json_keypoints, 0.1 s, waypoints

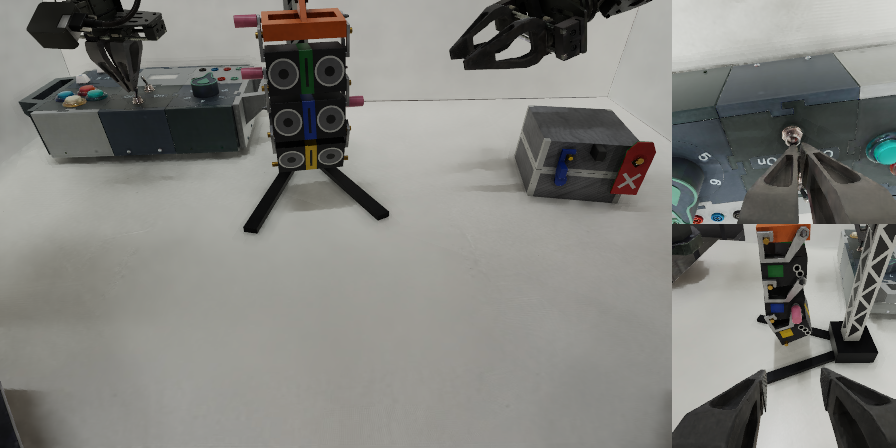R 393 -148 179, -16 92 -36, 99 17 0, 35. L 507 322 118, 14 0 -99, 14 99 2, 0. Camera -108 0 315, 79 2 -61, 1 -100 -2
{"right": {"points": [412.0, -258.0, 221.8, 365.7, -152.2, 178.9, 420.3, -142.9, 178.7]}, "left": {"points": [490.3, 321.7, 236.4, 508.6, 331.7, 117.8, 505.9, 311.9, 117.4]}}

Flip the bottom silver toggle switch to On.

{"right": {"points": [412.6, -257.5, 222.0, 365.3, -152.1, 178.9, 420.9, -142.4, 178.6]}, "left": {"points": [514.2, 337.2, 249.9, 532.4, 346.9, 131.3, 529.8, 327.0, 131.0]}}
